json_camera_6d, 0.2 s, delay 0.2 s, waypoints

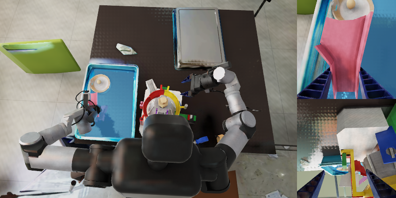R 209 -65 1270, -61 20 77, -15 92 -36, 79. L -345 47 1301, -5 -26 96, 100 -7 3, 48. Camera 1341, -1 -35 -94
{"right": {"position": [0.209, -0.065, 1.270], "rotation": [0.781, 0.335, 0.527, -0.150, 0.920, -0.361], "gripper": 0.079}, "left": {"position": [-0.345, 0.047, 1.301], "rotation": [-0.064, -0.963, -0.262, 0.997, -0.074, 0.030], "gripper": 0.048}}

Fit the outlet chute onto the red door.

{"right": {"position": [0.253, -0.024, 1.268], "rotation": [0.889, 0.221, 0.401, -0.105, 0.951, -0.291], "gripper": 0.081}, "left": {"position": [-0.300, 0.040, 1.260], "rotation": [0.148, -0.959, -0.242, 0.985, 0.164, -0.047], "gripper": 0.004}}
